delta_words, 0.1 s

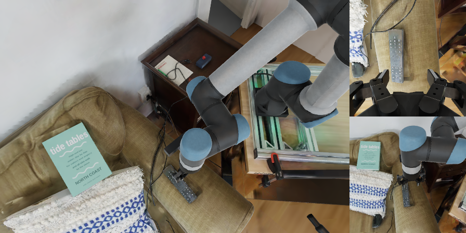R 53 810 197, -1 100 0, 76 0 65, 66. Camera 1165, 0 89 46, 100 0 0

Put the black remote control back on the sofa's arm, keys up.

R left 1 up 2 tipaway 0 close 1
